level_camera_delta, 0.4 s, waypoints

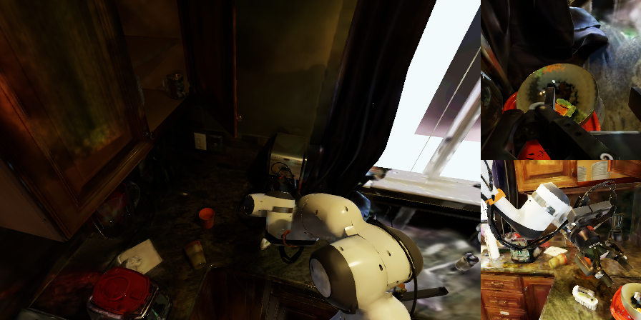R 278 851 742, 73 53 44, 45 12 -89, 76. Camera 1062, 0 62 79, 100 0 0

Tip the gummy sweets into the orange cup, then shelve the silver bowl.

R550540510502501499461
